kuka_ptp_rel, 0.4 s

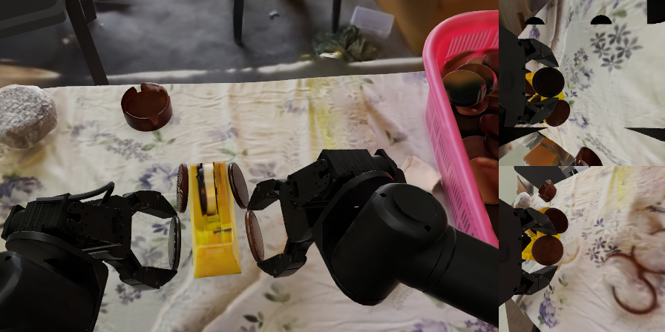R joints -49 -21 62 -97 -159 -52 -65, 484 36 45, 16 43 -89, -97 -12 -23, 82. L joints -24 45 -30 -113 163 -33 72, 479 173 46, 20 -50 -85, 97 -2 23, 82. Camera 153 72 775, 53 -3 -85, -6 -100 0

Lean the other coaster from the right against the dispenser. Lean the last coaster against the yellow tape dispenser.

R: PTP_REL {A1 0.03, A2 1.72, A3 0.53, A4 1.47, A5 0.34, A6 -0.19, A7 0.71}
R: GRIP(64.7)
L: PTP_REL {A1 -0.58, A2 -1.35, A3 -1.19, A4 0.55, A5 -1.02, A6 -0.57, A7 -0.19}
L: GRIP(64.7)
